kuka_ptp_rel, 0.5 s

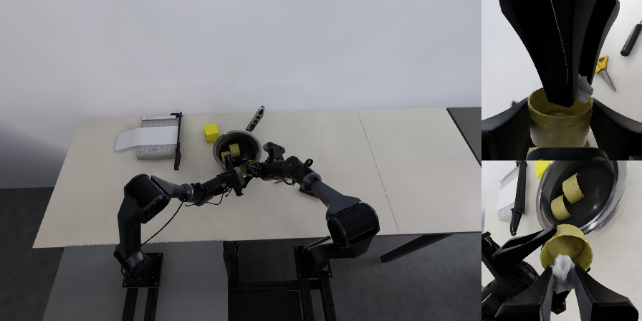R joints 23 81 -44 55 28 -16, 295 -100 172, 42 57 -70, 4 -79 -62, 22. L joints -44 113 -45 12 -50 42, 321 -86 151, 55 -80 -24, -67 -25 -70, 61. Camera -191 -31 1031, 53 -3 -85, -5 -100 0

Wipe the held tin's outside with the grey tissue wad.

R: PTP_REL {A1 1.24, A2 4.55, A3 -0.90, A4 7.81, A5 -2.37, A6 -7.47}
R: GRIP(0.0)
L: PTP_REL {A1 0.11, A2 0.13, A3 -0.06, A4 0.12, A5 -0.10, A6 -0.04}
L: GRIP(20.8)
